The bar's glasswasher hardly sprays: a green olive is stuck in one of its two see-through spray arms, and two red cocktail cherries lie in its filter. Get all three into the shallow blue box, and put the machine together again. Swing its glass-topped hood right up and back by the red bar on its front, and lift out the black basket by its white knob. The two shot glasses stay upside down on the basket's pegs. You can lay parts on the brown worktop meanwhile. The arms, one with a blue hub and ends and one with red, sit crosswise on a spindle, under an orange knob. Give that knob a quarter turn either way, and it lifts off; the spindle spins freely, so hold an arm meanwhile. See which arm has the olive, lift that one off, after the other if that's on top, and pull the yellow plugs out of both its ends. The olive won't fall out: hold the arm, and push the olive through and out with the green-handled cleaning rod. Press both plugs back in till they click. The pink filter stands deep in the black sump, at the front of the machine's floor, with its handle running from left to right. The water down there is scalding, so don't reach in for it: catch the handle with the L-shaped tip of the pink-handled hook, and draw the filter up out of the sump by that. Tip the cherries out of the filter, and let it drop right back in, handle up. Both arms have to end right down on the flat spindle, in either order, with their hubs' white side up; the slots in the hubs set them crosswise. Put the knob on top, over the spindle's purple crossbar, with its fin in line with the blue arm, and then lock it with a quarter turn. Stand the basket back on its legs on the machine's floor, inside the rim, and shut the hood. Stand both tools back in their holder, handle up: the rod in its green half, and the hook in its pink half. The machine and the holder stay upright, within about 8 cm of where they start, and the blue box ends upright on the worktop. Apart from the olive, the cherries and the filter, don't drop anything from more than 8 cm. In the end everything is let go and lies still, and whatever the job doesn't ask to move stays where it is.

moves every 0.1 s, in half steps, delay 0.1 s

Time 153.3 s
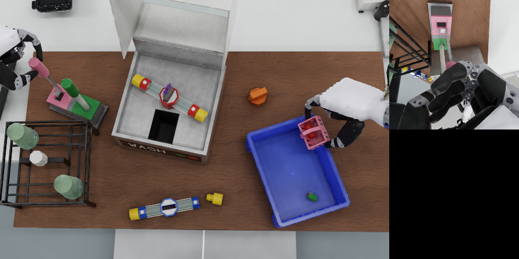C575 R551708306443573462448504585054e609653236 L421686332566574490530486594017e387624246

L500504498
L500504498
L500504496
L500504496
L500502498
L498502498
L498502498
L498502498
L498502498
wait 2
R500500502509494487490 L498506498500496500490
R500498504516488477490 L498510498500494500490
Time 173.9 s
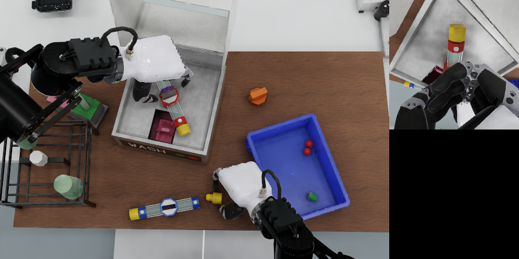C575 R503731276434574485481503598023e574690209 L480697322517593468589500546052e412625268

L492444473500494500500
L486460451500488498500
L482484435498484496500
L478500434498480496500
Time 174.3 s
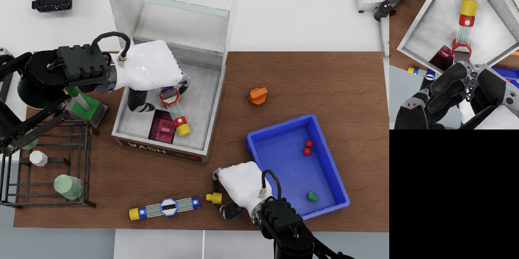C575 R503731276434574485481503598023e574690209 L480688314520593468586499551052e405619264

L480512433496480496500
L484518435494478497500
L488524433493478495500
L488526433493478495500e465524463
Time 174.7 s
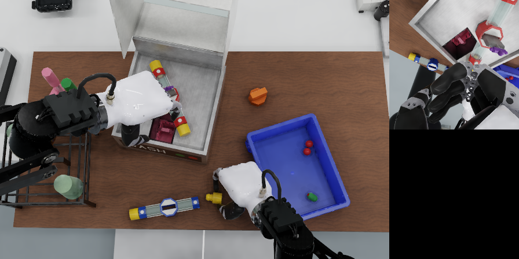C575 R503731276434574485481503598023e574690209 L477690301527591469578498563052e396620256

L490536437494478497500e473532470
L497548438494478497500
L501550438493480495500
L503552440492482495500
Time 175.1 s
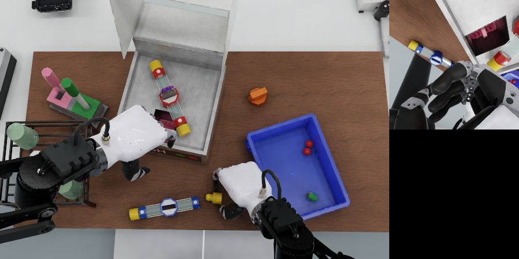C575 R503731276434574485481503598023e574690209 L476698289535589472566498575052e391626251

L505554443492482497500
L509552447494482497500
L512554451493484495500
L510554459493488495500
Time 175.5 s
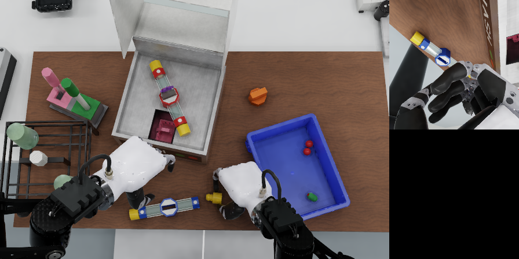C575 R503731276434574485481503598023e574690209 L477708280541587474555498583052e391634250

L509546467496490496500
L506532477498492498500e503542484
L505526484e500538480
L501530484496496500500
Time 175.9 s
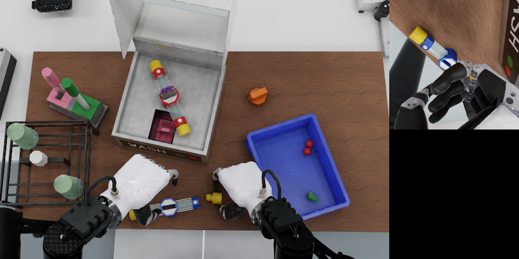C575 R503731276434574485481503598023e574690209 L478715274545586476550498587052e392643248

L501526488
L503520492
L501516494498498500500
L502514496e498524480
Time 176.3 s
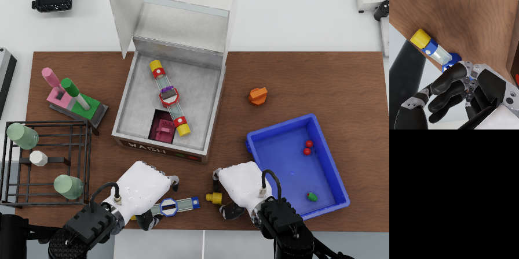C575 R503731276434574485481503598023e574690209 L479720272545586475548500588052e393647246

L500510498e496524476
L497516488
L500512496
L502510498
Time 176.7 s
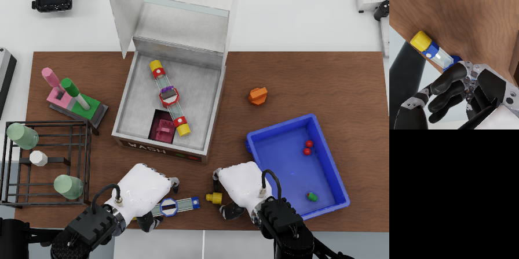C575 R503731276434574485481503598023e574690209 L479722272545586475548500588052e393650243

L500508498e498518482
L500506498e496516482
L497508492
hold
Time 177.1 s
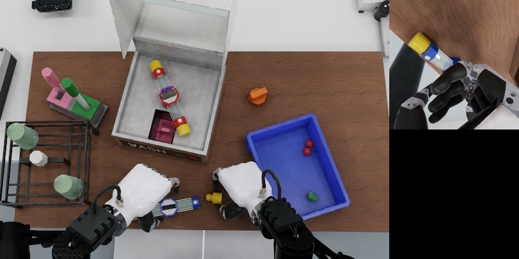C575 R503731276434574485481503598023e574690209 L479723272545586475548500588052e393652241

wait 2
R500498500500496502490 L500514500500498500500
R500496500500492502490 L500524500
R502496504500494502490 L502526496
R500496504500496500490 L502518498e502522480
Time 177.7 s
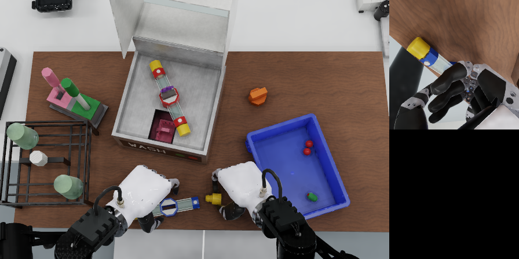C575 R503731276434573483478503597023e576690210 L479726272546586476547500588052e393654240

R500498502500492502490 L502514498e500522474
R498500502500488502490 L497518492
R502500504500490502490 L500514496
R500500502500490502490 L500510500
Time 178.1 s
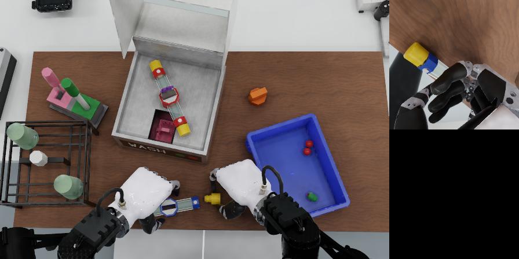C575 R502730276434572478471503596023e578689212 L479729272546586476547500588052e394657237

R502500502500492502490 L502510500e502516482
R500500502500486504490 L500506500e500516478
R498500502501478506490 L499506492
R502500504500482504490 L500502496
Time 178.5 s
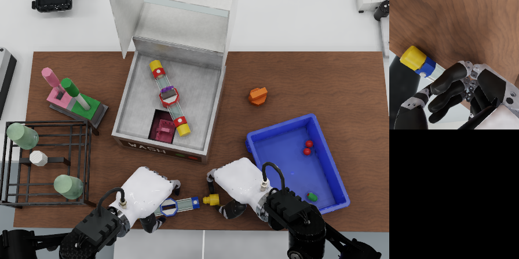C575 R501730276434569471462502592023e581688215 L479730272546586476547500588052e394659235

R502500504500488502490
L500500500500500500460e501508486
L500500502500500500460e501508486
L501504494498500498469
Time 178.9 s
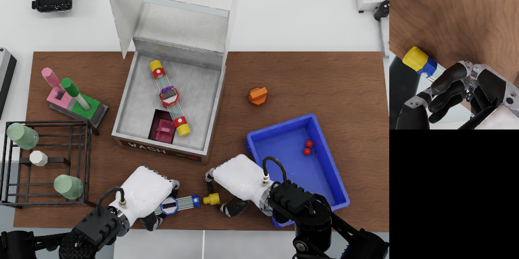C575 R502730276435568466455501589023e583686218 L479730272546586476547500588035e394660233

L500502496500500500469
L498502496500500500469
L498502498
hold
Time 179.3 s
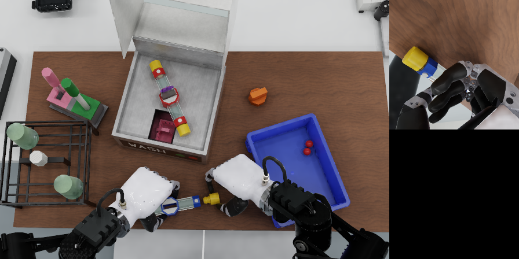C575 R502730276435568466455501589023e584686218 L479730272546585476547499588035e394661233

hold
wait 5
R496502500500492500490
R492502501500484500490
R488502501500488498490
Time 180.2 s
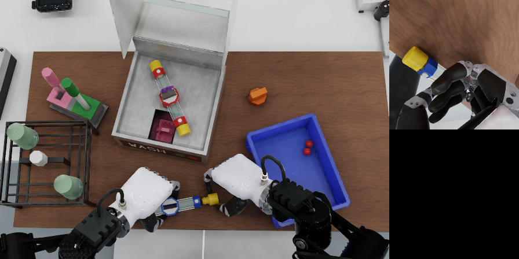C575 R501730276436568464451501587023e584686220 L479730272546585476547499588035e394660233

R486502499
R484500497500496500490
R484500497
R484500497
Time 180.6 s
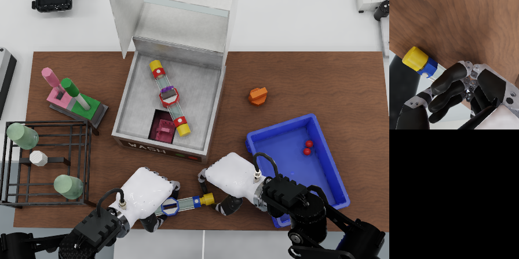C575 R499731276439569461448501585023e583685223 L479730272546585476547499588035e394660233

R479498494
R479498492
R477498490e495500510 L504502498
R481500494e499498510 L504502498
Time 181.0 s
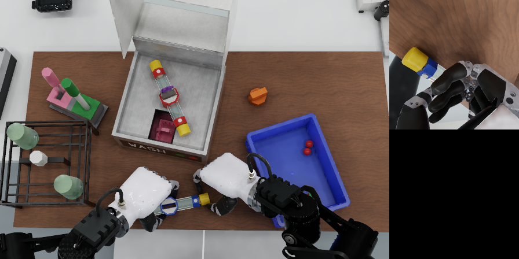C575 R496731276439569461448501585023e581686223 L478730272546585476547499588035e394660232

R485498493 L502502498
R500500500500500500490 L504502496
L504502496
L504502496
L504502496
R498500500500500500524 L504502496
R498500500500500500524 L504502496
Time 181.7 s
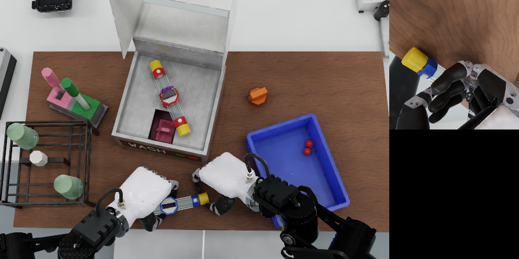C575 R496731276439570462448502585023e581686225 L478730272546586477546499589035e394660232

R500500500500500500517 L504502496
R498498500500500500506 L504502496
L504502496
L504502496
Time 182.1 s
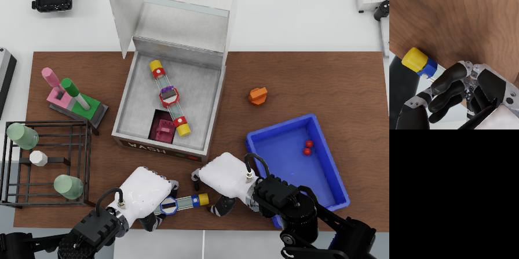C575 R496731276439570462448502585037e582685225 L478730272546585477546499589035e394660232

L504502496
R508472495 L504502496
R517444490 L504502496
R534440501504502498500 L504502496
R547448510506504497500 L504502496
R537468511e533482507 L504502496e504514480
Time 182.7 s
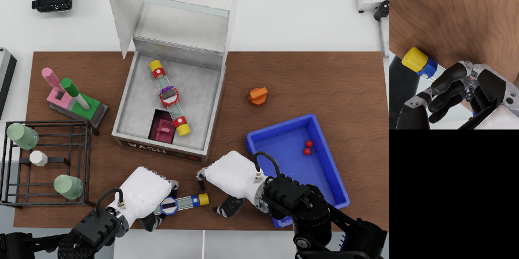C575 R500721275440570462448501585037e584684224 L478730272546585477546499589035e394661232

R536478525504504496500e530478519 L504502496e504518476
R544474542507506491500 L505502492
R549470550509508491500 L505502492
R543476554507506493500 L505486493
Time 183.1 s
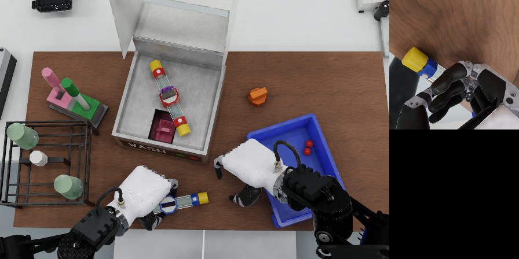C575 R508715281441573467451500587037e589680227 L478730273546586477546499589035e394662229

R538482561505506493500e522468540 L506472495
R536484565505506493500e522464546 L504458504e495500484
R528490548505504493500 L505468508e498506480
R522496548503504494507 L504470500500504498490
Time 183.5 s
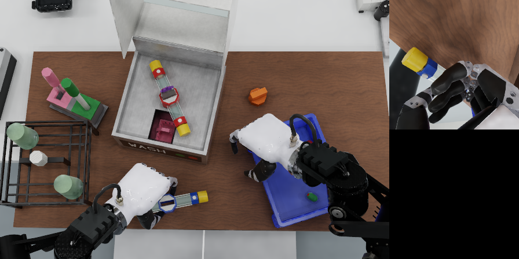C575 R515711292443577472454498589037e593675234 L478726273545586476546500589035e393661229

R521498560503504494507 L501452512500506498490
R524494570505504493505e504466544 L500440522504506498490
R514496547e509468533 L502458518504506500490e496494500
R521502550503502494507 L502456522502506500490e498496502
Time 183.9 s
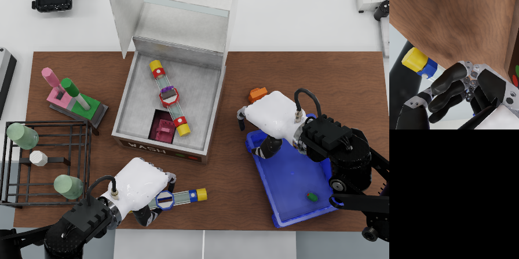C575 R519711304445580475456498590041e593671241 L477718275545586474549501587035e391658229

R519508561503502494507 L504448524500506498490
R520506572503504494505 L501438536504506498490
R510504547 L500456528504504498490
R510510547502500496506 L501456532
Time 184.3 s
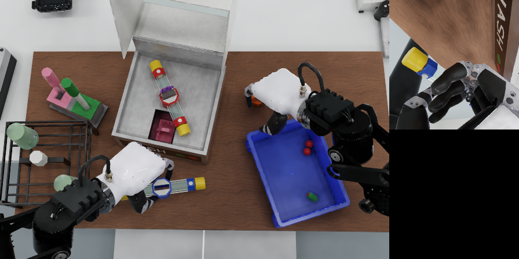C575 R523712315448582477458498591044e591666247 L477709279544585472552502585035e390656232

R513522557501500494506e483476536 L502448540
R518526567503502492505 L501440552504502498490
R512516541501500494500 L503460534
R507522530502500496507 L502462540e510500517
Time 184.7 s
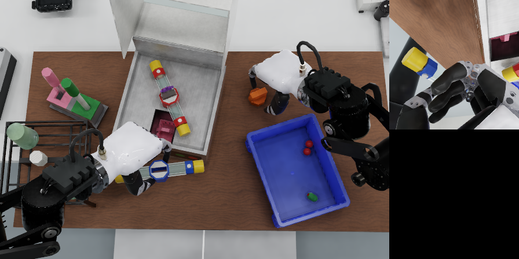C575 R525716326451585479458499591047e587662253 L476700286545585471553502585035e390653236

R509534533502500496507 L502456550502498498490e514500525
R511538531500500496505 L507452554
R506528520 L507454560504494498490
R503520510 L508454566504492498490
